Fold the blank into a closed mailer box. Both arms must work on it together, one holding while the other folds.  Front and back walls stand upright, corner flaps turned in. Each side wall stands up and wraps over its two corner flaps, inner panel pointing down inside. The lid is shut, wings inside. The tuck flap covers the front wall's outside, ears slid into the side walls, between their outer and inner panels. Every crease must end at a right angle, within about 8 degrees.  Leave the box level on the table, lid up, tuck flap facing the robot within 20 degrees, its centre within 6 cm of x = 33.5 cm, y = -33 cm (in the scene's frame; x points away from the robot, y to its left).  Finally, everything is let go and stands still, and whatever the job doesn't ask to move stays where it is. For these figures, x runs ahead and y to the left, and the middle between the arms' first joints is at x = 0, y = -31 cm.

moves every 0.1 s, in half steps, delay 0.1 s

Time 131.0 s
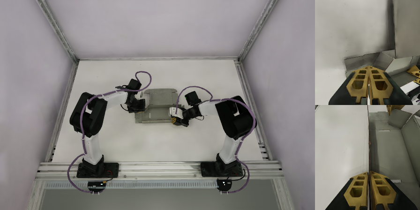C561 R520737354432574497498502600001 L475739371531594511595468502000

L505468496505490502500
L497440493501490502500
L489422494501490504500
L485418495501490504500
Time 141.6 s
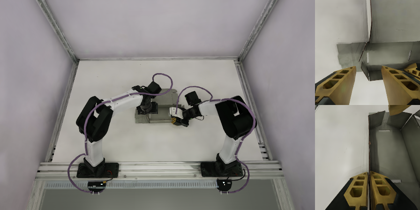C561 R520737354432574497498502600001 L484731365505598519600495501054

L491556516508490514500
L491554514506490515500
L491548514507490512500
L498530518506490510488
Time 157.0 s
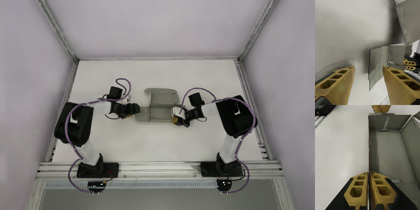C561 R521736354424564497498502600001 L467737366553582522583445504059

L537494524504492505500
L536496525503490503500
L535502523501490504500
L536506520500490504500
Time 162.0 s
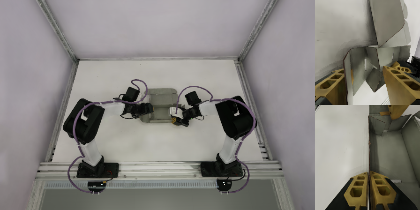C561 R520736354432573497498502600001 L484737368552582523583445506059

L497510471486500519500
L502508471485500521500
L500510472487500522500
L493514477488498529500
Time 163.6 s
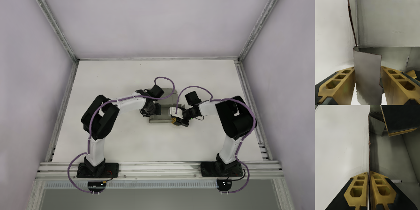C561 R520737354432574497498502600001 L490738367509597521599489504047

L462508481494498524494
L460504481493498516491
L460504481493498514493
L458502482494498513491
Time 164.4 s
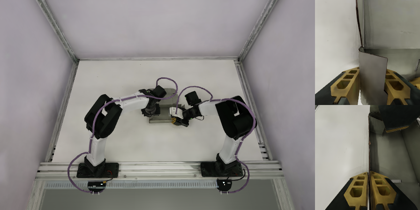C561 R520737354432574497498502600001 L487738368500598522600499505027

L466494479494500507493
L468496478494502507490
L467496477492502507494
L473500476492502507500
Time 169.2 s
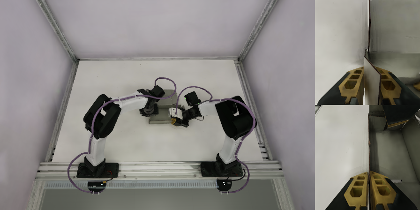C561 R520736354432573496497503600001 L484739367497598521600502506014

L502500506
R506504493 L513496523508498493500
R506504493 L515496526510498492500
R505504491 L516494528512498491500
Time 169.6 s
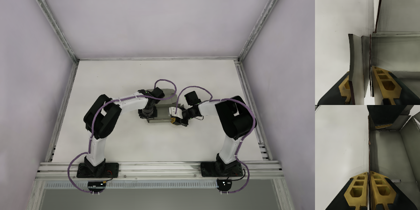C561 R519736355431573498497501600001 L481740362493599515600506504014

R505504491 L516496528512498491500
R506504493 L516494528512498491500
R505504491 L516496528512496491500
R505504491 L516496528512496491500
R505504491 L516494528512496491500
R506504493 L516494528512498491500
R506504493 L516496528512498491500
R506504493 L516494528512496491500
R505504491 L516494528512496491500
R506504493 L516494528512496491500
R504504494 L516494528512496491500
R504504494 L516494528512496491500
R505504491 L516494528512496491500
R506504493 L516496528512498491500
R506504493 L515496526510498492500
R503504492 L513496521509498494500
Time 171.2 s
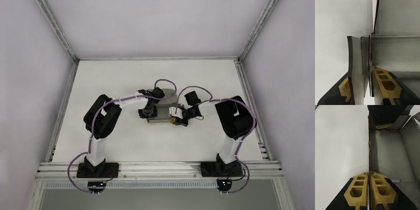C561 R519736355431573498497500600001 L482739363494599516600505504014

R503504492 L511496517507498495500
R503504492 L509496516507498495500
R503502492 L509496516507498495500
R503502492 L509496516507498495500
R503502492 L509496516507498495500
R503502492 L509496516507498495500
R503502492 L508496514505498496500
R504502494 L507498512506498498500
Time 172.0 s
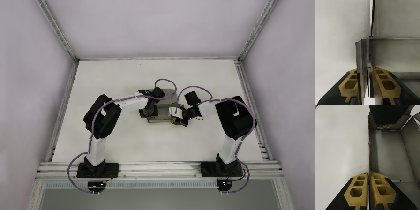C561 R519736355432573498497500600001 L483739364495598517600504504014

R502502495 L504498509
R502502495 L504498509
R502502495 L502498510
R502502495 L501498508
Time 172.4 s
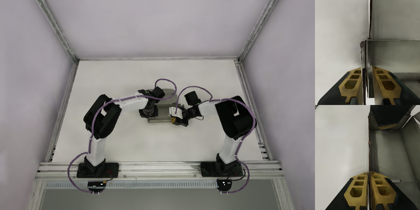C561 R519736355432573498497501600001 L483739364496598518600503504014

R502502495 L501498508
R502502495 L501498508
R502502495 L501498508
R502502495 L503498507
R503502497 L503498507
L500498506
L500498506
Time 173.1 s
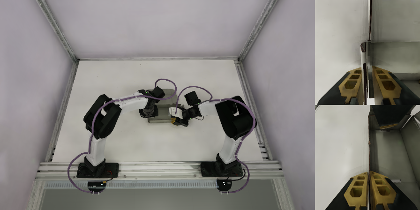C561 R520736354432573497497501600001 L483739365496598518600503504014

L500498506
L500498506
L500498506
L500498506
L502498506
L501498504
L501498504
L500498506502498499494
L500498506502498499494
L500498504
L501498504
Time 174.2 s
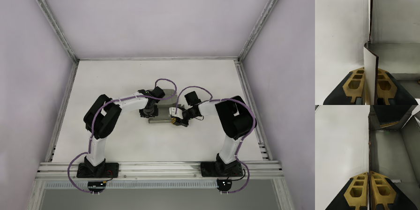C561 R520736354432573497497502600001 L484739365496598519600503504007

hold
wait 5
L510504503501500502515
L519510503499500503515
L530496510502500488517
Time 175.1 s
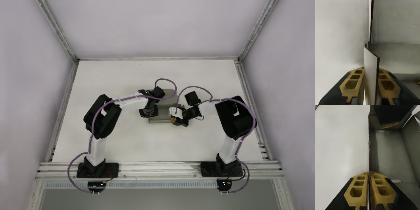C561 R520736354432573497497502600001 L484739365496598519600503505016

L537478511506502472509
L530462505506504467507
L522450500503504464500
L516438496500506463505
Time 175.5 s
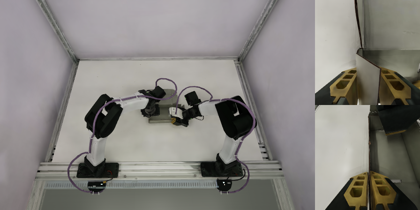C561 R520736354432573497497502600001 L487739367502598522600497506030

L512434497502504462500
L512438493500506463505
L512442487500510463500
L521454487499508466500
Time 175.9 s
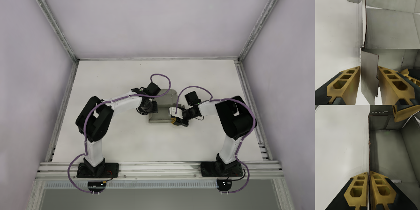C561 R520736354432573497498502600001 L487732368515596523598483508036

L527466487499508470500
L534474489500508472500
L536478488498508473500
L536498488497508482500
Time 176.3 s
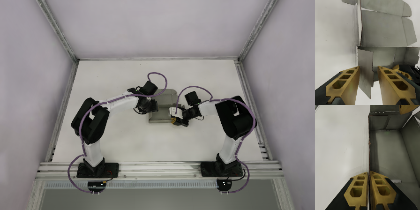C561 R520736354432573497498502600001 L489730368524594523596474507037

L537514490496508489500
L533512496499506492500
L533508502500504494500
L529510497500504496500
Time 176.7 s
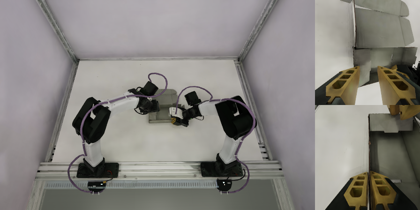C561 R520736354432573497498502600001 L492731368527594523596471507037

L524516495499502498500
L513490489
L503464480494504496500
L497460482495504498500
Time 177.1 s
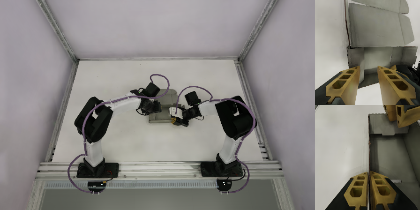C561 R520737354432574497498502600001 L494732368527594522595471507037

L497456486497504497500
L489460494501506487500
L483466500504506479500
L486472497504508479500
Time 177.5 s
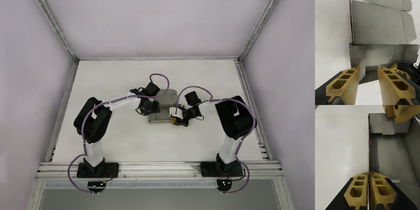C561 R520737354432574497498502600001 L492731366526594521596472508037

L487480494503510481505
L497480493504512483505
L497476493505512485500
L496474495505510485500
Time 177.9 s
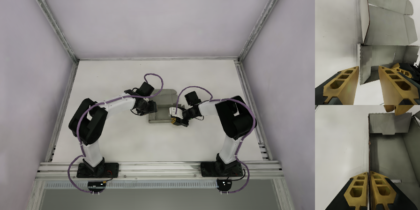C561 R520737354432573497498502600001 L488731366529593521595469509041

L496474495505510485500
L500476494506512487500
L501480491503510490500
L503484492502510495500
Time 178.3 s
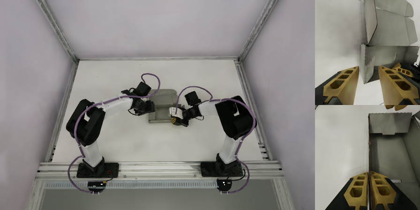C561 R520737354432573497498502600001 L485731367530593521594468509041

L505484491502508495500
L505484491502508495500
L505482491502508495500
L505484491502508495500
L505482491502508495500
L505482491502508495500
L505484491502508495500
L505484491502508495500
L505484491502508495500
L505484491502508495500
L505484491502508495500
L505484491502508495500
L505486491500506496500
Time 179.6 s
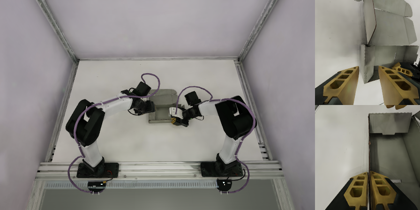C561 R520736354432573497497502600001 L485730367530593522594467508041

L503494492499504496500
L503500492
L503500492
L503500492
L503500492
L503500492
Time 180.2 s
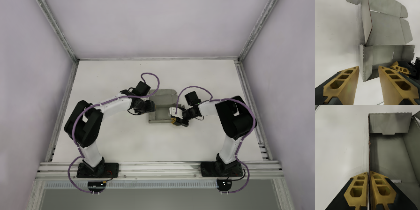C561 R520737354432573497497502600001 L486729367531592523594466507041

L501500493
L500500494
L500502494
L499502496
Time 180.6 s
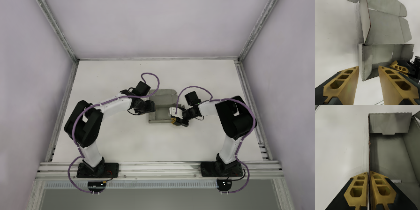C561 R520737354432573497497502600001 L486728366533592522594465506041

L499502496
L499500496
hold
L499500496
L499500496
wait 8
L503520507501500508500
L507540512500500517500
L507550512500498522500
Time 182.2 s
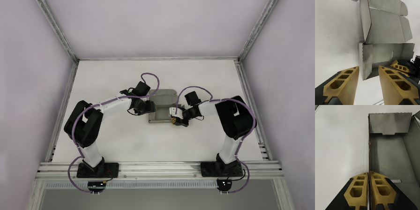C561 R520737354432573497497502600001 L486729366532592521594466506041

L507556512501498523500
L495546504497496531500
L484536498494496539500
L486530503497496540500
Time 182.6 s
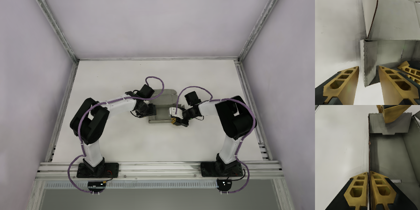C561 R520737354432573497497502600001 L486735364524595518597475505041

L487530505498494539500
L488532507500494539496
L488532509500494539500
L489530511503494540495
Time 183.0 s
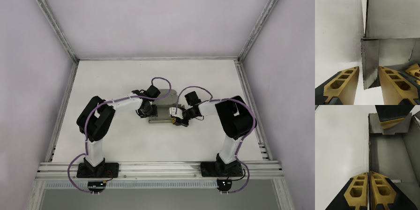C561 R520737354432573497497502600001 L486737363511598516599488503039

L490528513503494540500
L485520510503492529493
L480514510505492517494
L477504513508492510491
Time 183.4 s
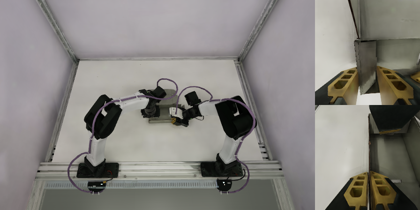C561 R520737354432573497497502600001 L487739364501599517600499502032

L480496521510492504493
L484496524512492504490
L490492530513492501494
L490492530513492501491
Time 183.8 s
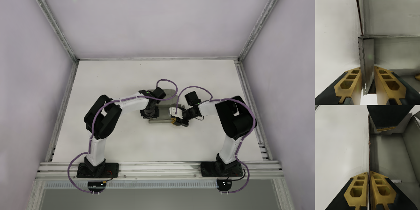C561 R520737354432573497497502600001 L486739363499599516600500502020

L492494529513494501494
L494498522510494503500
L496502517509494505500
L495504515507496506500
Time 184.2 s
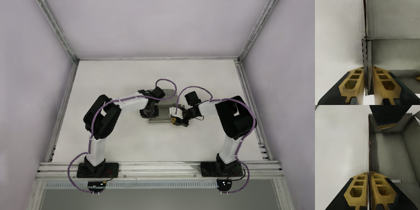C561 R520737354432573497498502600001 L485739363499599517600500503014

L495504515507496506500
L493504516507494506500
L493504516507494506500
L493504516507494506500
L495504515507494506500
L495504515507494506500
L495504515507496506500
L495504515506496504500
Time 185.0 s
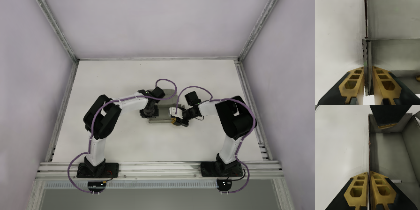C561 R520737354432573497498502600001 L485739364499599517600501503014

L495504515504496505500
L497504514506496504500
L496504512506496504500
L497504514506496504500
L497504514504496505500
L497504514504496505500
L497504514506496504500
L499504513506496504500
L499504513506496504500
L496504512504496505500
L495504515504496505500
L497504514506496504500
L497504514506496504500
L497504514506496504500
L497504514504496505500
L497504514504496505500
L497504514506496504500
L499504513506496504500
L499504513506496504500
L497504514504496505500
L495504515506496504500
L497504514506496504500
L497504514506496504500
L496504512504496505500
L496504512504496505500
L496504512504496505500
L497504514506496504500
L499504513506496504500
L499504513506496504500
L498504512503496503500
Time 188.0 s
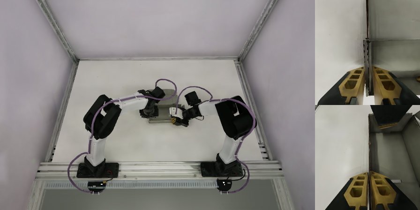C561 R520737354432573497498502600001 L485739364498598518600501503014

L498504512503496503500
L500504511503496503500
L500504511503496503500
L500504511503496503500
L500504511503496503500
L500504511503496503500
L500504511503496503500
L500504511
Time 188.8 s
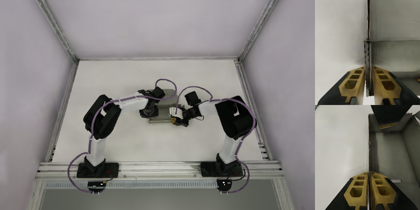C561 R520737354432573497498502600001 L484739364498598518600502504014

L501504508
L500506504
L500506500
L500504500
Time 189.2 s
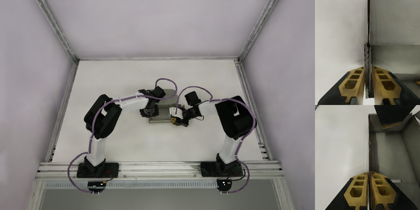C561 R520737354432573497497502600001 L484739365497598519600502505014

L500504500
L500504500
L500504500
L499504498
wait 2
